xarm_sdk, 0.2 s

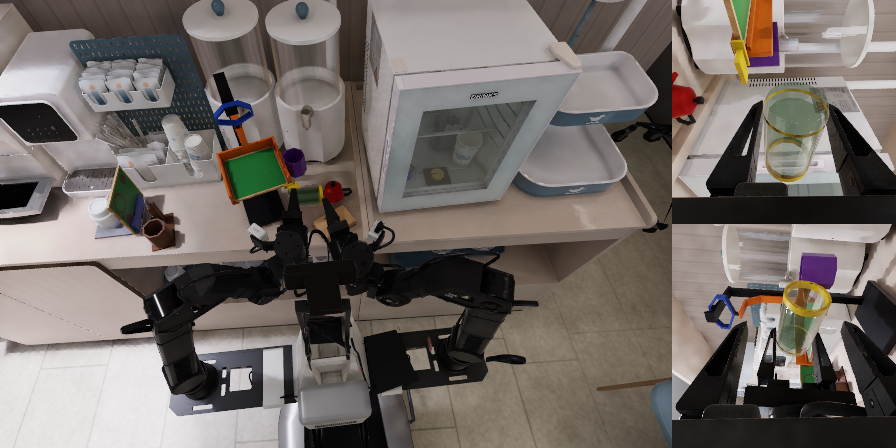R 277 -29 243, 97 25 2, 3 -6 -100, 72. L 327 46 235, 100 -2 2, -2 -4 100, 46. Camera -162 -17 917, 51 -4 -86, -10 -100 -2
right.set_servo_cartesian([277.1, -29.2, 243.4, -89.0, -4.1, -75.7])
right.set_gripper_position(607)
left.set_servo_cartesian([326.8, 46.2, 235.0, 89.1, -2.5, 88.7])
left.set_gripper_position(389)

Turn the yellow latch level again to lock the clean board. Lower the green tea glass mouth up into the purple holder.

right.set_servo_cartesian([294.9, -22.1, 238.5, -89.3, -1.6, -75.1])
right.set_gripper_position(623)
left.set_servo_cartesian([326.8, 46.2, 235.1, 89.1, -2.5, 88.7])
left.set_gripper_position(0)
